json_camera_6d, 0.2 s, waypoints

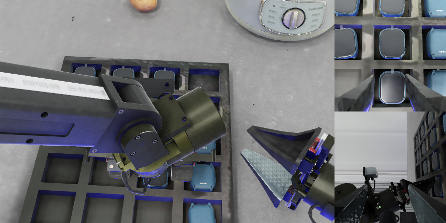R 110 44 553, -80 -49 36, 0 59 80, 52. L -21 76 648, 2 19 98, 100 4 -3, 42. Camera 625, 0 -60 -80
{"right": {"position": [0.110, 0.044, 0.553], "rotation": [0.604, -0.640, 0.476, -0.003, 0.595, 0.804], "gripper": 0.052}, "left": {"position": [-0.021, 0.076, 0.648], "rotation": [0.047, -0.980, 0.193, 0.999, 0.042, -0.030], "gripper": 0.042}}

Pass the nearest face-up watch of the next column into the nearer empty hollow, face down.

{"right": {"position": [0.110, 0.044, 0.552], "rotation": [0.601, -0.644, 0.473, -0.001, 0.591, 0.806], "gripper": 0.052}, "left": {"position": [-0.018, 0.079, 0.648], "rotation": [0.045, -0.979, 0.200, 0.999, 0.038, -0.034], "gripper": 0.042}}
